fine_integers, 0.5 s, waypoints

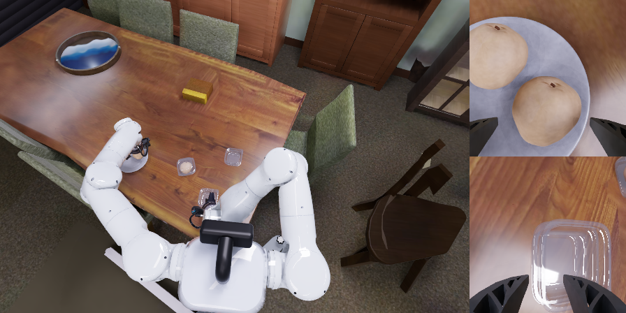R 290 118 76, 46 25 -85, 88 -2 47, 26. L 554 515 63, 24 24 -94, 70 -72 0, 73. Camera -101 -21 1208, 51 3 -86, 8 -100 1
28952,11823,7577,19864,20736,7795,2627,55378,51468,6261,-27560,-11179,-4803,7281

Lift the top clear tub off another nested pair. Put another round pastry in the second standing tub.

30031,12418,5259,19942,20637,7751,407,56126,52079,3890,-27544,-11147,-4808,7073
